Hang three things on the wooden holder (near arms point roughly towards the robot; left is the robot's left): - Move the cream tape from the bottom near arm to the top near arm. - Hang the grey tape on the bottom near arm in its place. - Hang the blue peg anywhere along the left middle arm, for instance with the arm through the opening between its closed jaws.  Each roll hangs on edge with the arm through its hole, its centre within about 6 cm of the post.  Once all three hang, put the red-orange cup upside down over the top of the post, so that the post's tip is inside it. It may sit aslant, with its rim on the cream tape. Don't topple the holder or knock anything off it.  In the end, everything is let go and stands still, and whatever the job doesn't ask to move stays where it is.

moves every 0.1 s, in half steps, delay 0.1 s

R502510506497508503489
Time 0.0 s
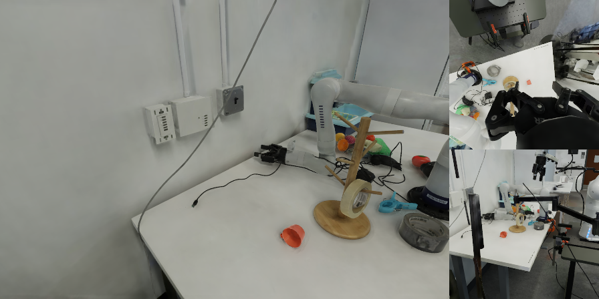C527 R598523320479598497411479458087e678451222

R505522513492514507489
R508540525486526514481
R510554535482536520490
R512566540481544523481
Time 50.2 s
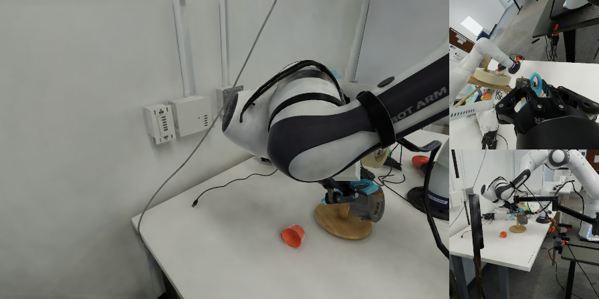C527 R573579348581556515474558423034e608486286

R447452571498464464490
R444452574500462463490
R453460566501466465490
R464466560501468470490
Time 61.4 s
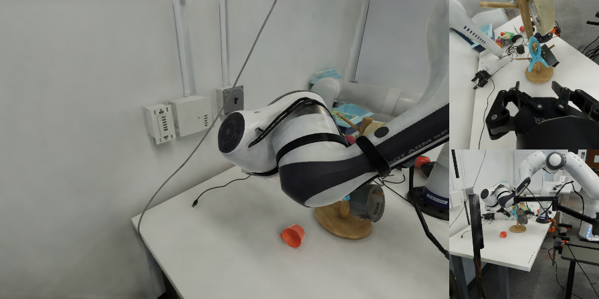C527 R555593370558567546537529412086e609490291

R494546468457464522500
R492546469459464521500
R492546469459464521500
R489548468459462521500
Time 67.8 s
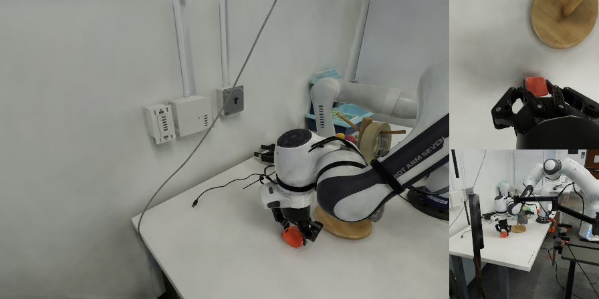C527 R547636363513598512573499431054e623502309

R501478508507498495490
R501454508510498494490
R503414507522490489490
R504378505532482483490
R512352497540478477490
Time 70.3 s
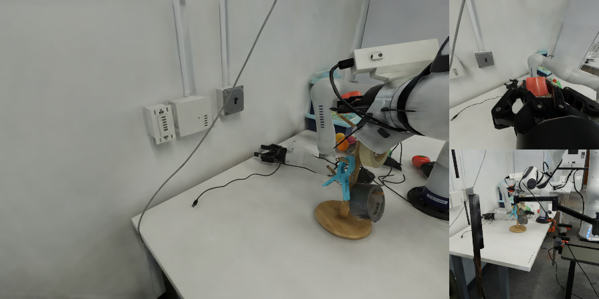C527 R578542387505525597600491497054e643452262

R539474500514490498490
R538478502513490499490
R536478503511492500490
R533478502511494500490
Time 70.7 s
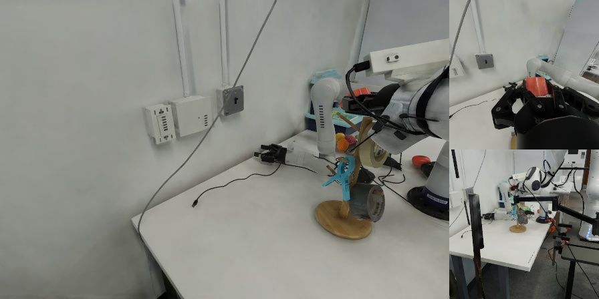C527 R583540388500518598599488503054e645451261

R527478498509496501490
R525482497511496500490
R525486497511494500490
R525488498513494499490
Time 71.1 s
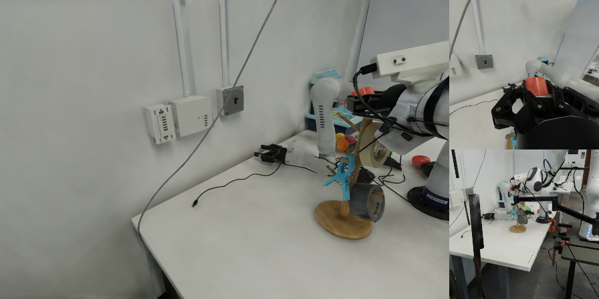C527 R586540389498516599599486505054e646451261

R523488497512496502490
R518486497508498503490
R513486495506498504490
R509484496506498504490
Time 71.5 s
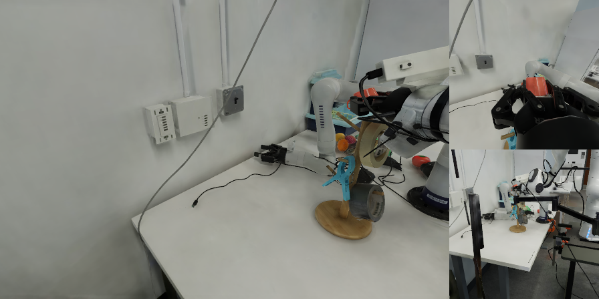C527 R587541390496514599599485506054e646451261

R511484496505498502490
R512484497505500502490
R512484497505500502490
R512484497505500502490
R512484497505500502490
R512484497505500502490
R512484497505500502490
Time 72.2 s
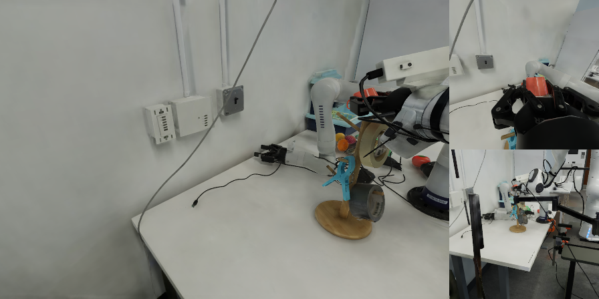C527 R587541390496513599599485506054e646451261

R511486496
R509488494
R504490494
R502492495
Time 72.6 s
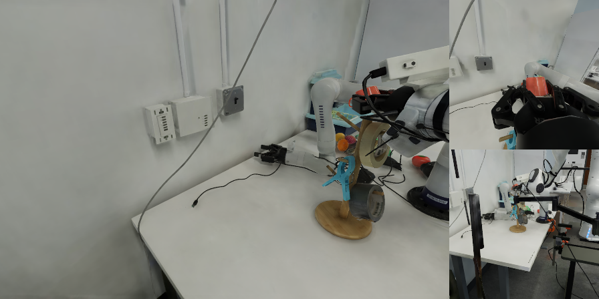C527 R588539390496512599599486506054e647450261

R501494497
R501496497
R501496497
R501496497
R501496497
R501496497
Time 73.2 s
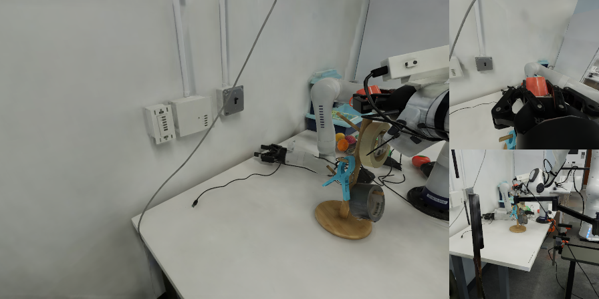C527 R589539389496511599599486506054e647450260

hold
hold
hold
hold
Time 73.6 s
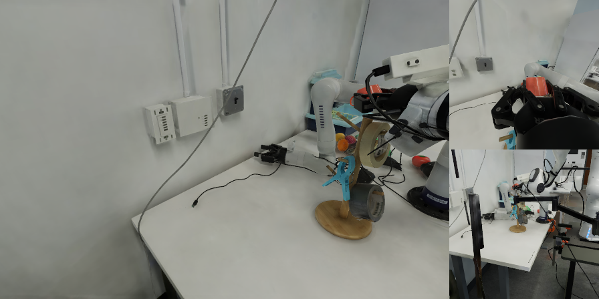C527 R589538389496511599599486506054e647450260

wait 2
R501516502
R501530502
R501544504
R500554504
R497546508
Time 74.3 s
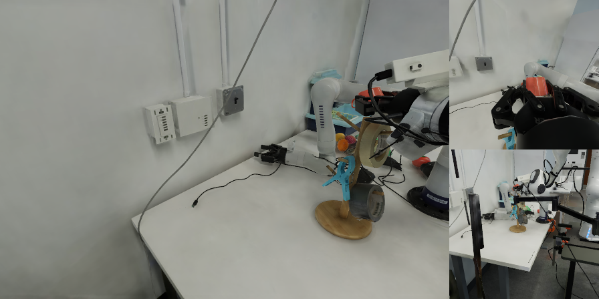C527 R590540389495511599599486506054e647450260

R495544509
R492540507
R492532507
R490530506
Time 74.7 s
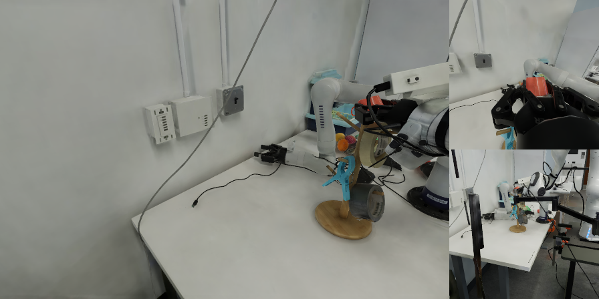C527 R591546389496511599599486506054e645451263

R490530506
R490528506
R490530506
R490532506
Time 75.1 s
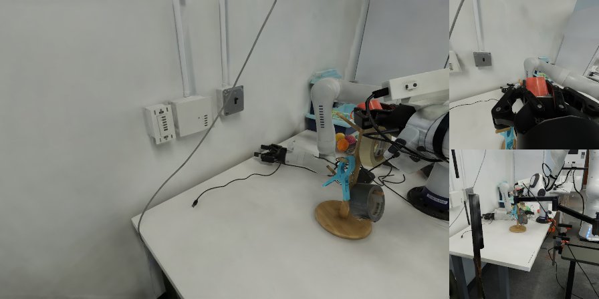C527 R591548389496511599599486506054e644452265

R489530504
R489524504
R489518504
R489514504
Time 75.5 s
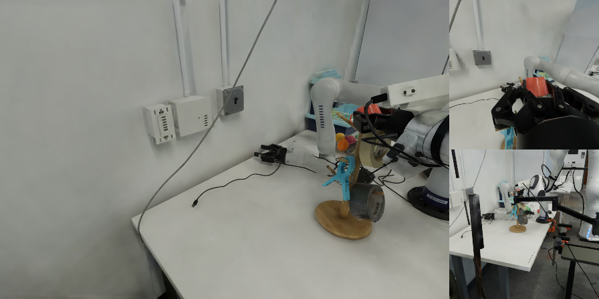C527 R591550389496511599599486506054e643453266

R489512504
R490512506
R490508506
R492506507
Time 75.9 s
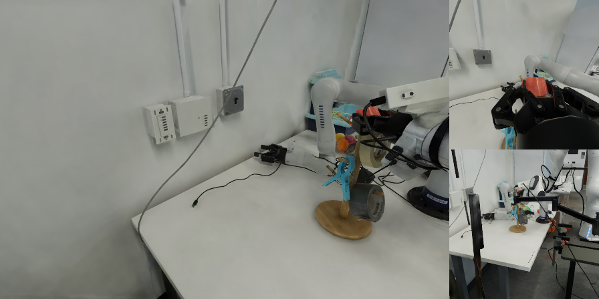C527 R590552389496511599599486506054e643453267

R494502507
R493500505
R495500504
R495500504
R495500504
R495500504
R495500504
R495500504
R497502503
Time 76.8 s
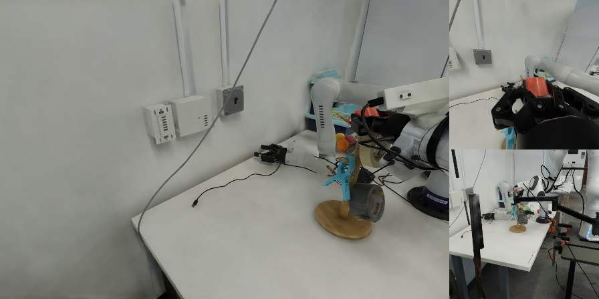C527 R590552389496511599599486506054e643453268

hold
hold
hold
hold
R500502500500500500526
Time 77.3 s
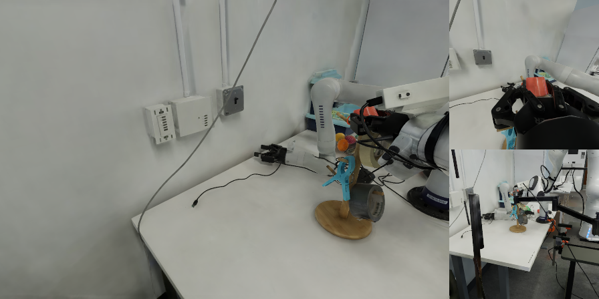C527 R590552390496511599599486506054e642453268

R500502500500500500526
R500502500500500500526
R500502500500500500519
R500500500500500500509
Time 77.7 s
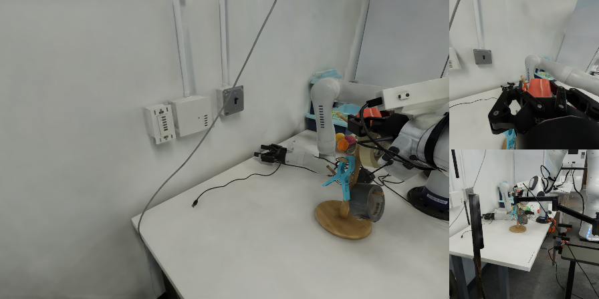C527 R589552389496511599599486506076e642454268

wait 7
R501486487
R501472471
R504454457
R509438442
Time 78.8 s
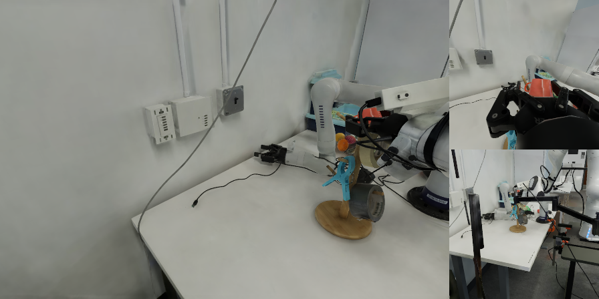C527 R589552389495511599599486506081e642454268

R517420429
R519408419
R519408419
R521414423
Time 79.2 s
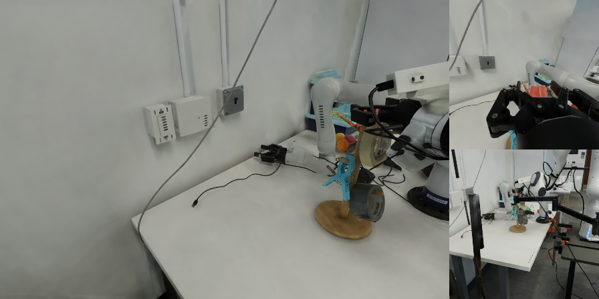C527 R587541383495509599599488507081e647450259

R521432433
R521450444
R520472458
R518488469496502495500
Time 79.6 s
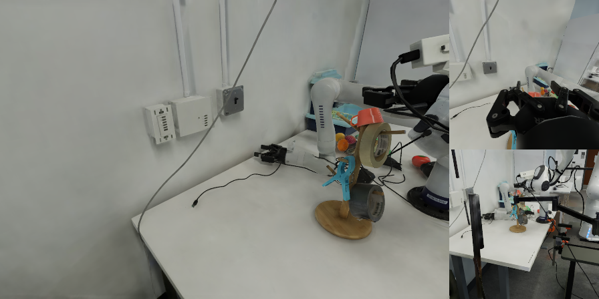C527 R588531376494509599599488507081e653447248

R514500477496502495500
R511504480496502495500
R510504483496502495500
R509502484
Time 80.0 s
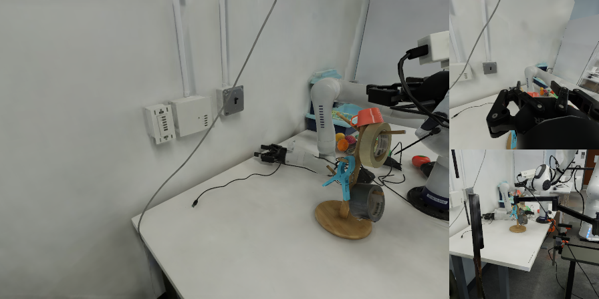C527 R589530375494509599599488507081e654447245

R509500484
R509500484
R509500484
R509500484
R509500484
R509500486
R509498490
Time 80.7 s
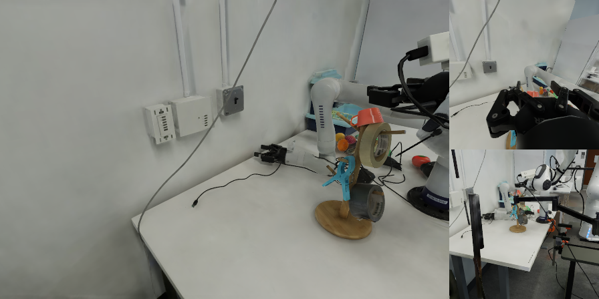C527 R589530374495510599599486506081e654447245

R509498494
R506500500
R506500500
R504500500
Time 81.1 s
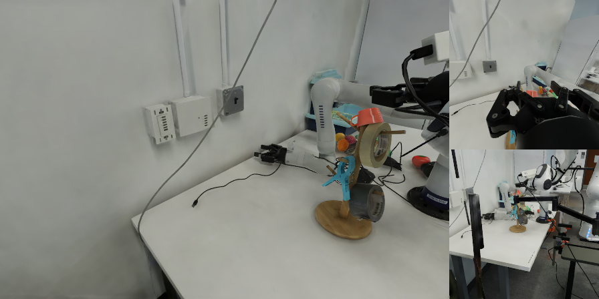C527 R590530373495510599599486506081e655447243

R505500502
R503500503
R503500503
R503500503
R503500503
R503500503
R503500503
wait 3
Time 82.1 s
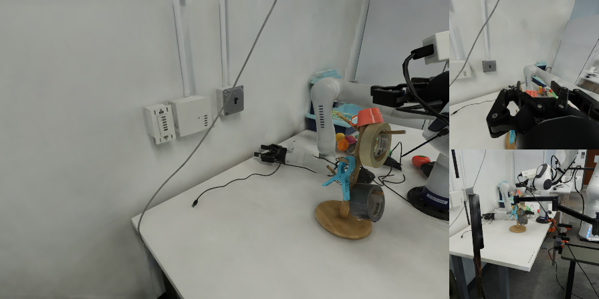C527 R590530373495511599599486506081e655447243

hold
hold
hold
hold
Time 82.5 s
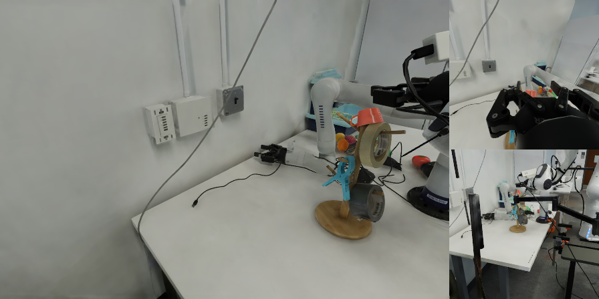C527 R590530373495511599599486506081e655447243

hold
hold
hold
hold
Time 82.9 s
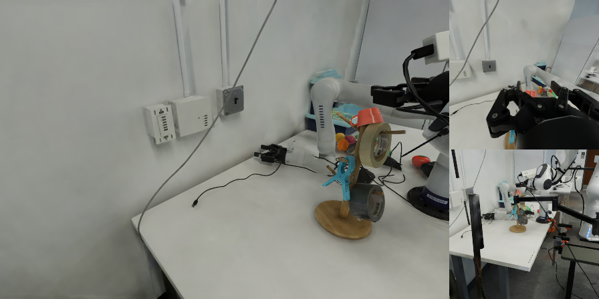C527 R590530373495511599599486506081e655447243

hold
hold
hold
hold
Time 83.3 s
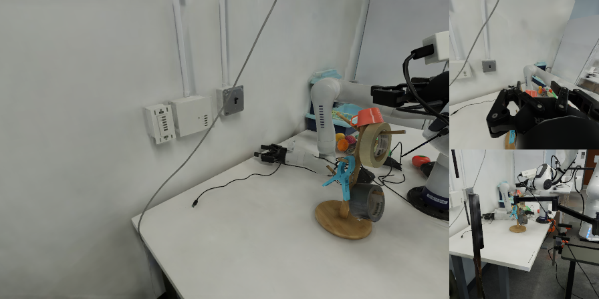C527 R590530373495511599599486506081e655447243

done
